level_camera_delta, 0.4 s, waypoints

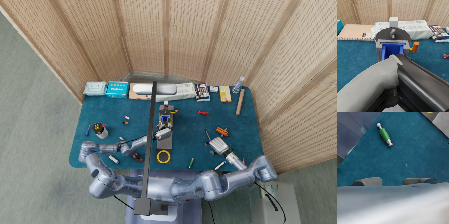R 270 1201 344, -44 90 -4, -53 -23 81, 32, tips -10 100 121, -23 124 146, -29 85 92, -45 83 82, -60 78 70. L -22 1130 492, 4 49 87, 100 -3 -3, 54, tips -1 87 124, 15 131 146, 19 65 66, 34 65 59, 50 71 53. Camera 1322, 0 89 46, 100 0 0

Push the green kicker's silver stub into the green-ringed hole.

R433549470478449492498 L500500500500500500507t500501499i500500500l500500500
